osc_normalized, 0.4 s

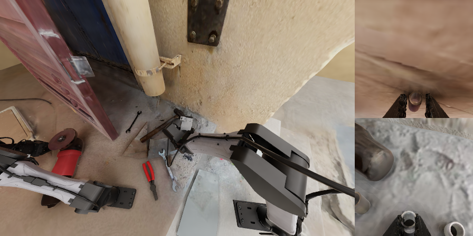R 364 -2 317, 80 -16 -58, -17 -99 3, 12. L 186 778 312, 45 -10 -89, 16 99 -3, 19. Camera 55 1 849, 58 10 -81, 10 -99 -5

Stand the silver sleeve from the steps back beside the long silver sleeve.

[0.003, 0.000, -0.068, -0.026, 0.009, -0.007, 0.82, 0.000, 0.000, 0.000, 0.000, 0.000, 0.000, 0.59]
